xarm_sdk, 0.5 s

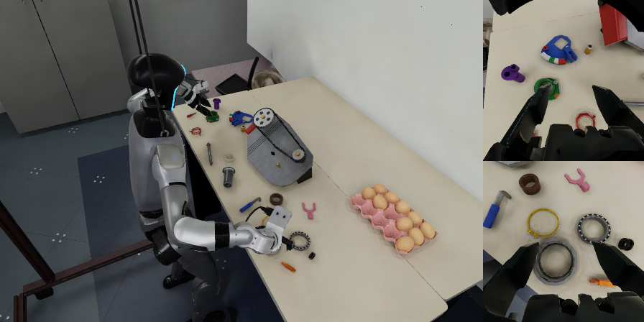R 248 -314 41, 54 44 -72, 60 -80 -3, 80. L 251 333 83, 69 -18 -70, -24 -97 1, 66. Camera -68 -805 863, 28 68 -67, 93 -38 0
right.set_servo_cartesian([248.3, -313.9, 40.6, -177.3, -44.2, 35.2])
right.set_gripper_position(833)
left.set_servo_cartesian([251.5, 332.8, 82.9, 179.0, -45.5, -12.9])
left.set_gripper_position(688)

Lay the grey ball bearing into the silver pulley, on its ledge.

right.set_servo_cartesian([308.1, -330.9, 41.1, -179.0, -43.6, 12.3])
right.set_gripper_position(850)
left.set_servo_cartesian([251.5, 332.7, 82.8, 179.0, -45.6, -13.0])
left.set_gripper_position(686)
